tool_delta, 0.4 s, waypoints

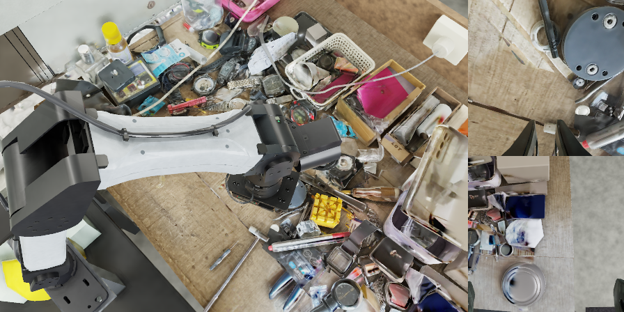R 300 446 -129, 31 89 33, 71 2 -71, 98. L 43 694 209, 2 100 0, 93 -1 -37, 16. Camera 759, 0 92 38, 100 0 0

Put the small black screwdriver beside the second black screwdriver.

R500500500 L566509507502499467499
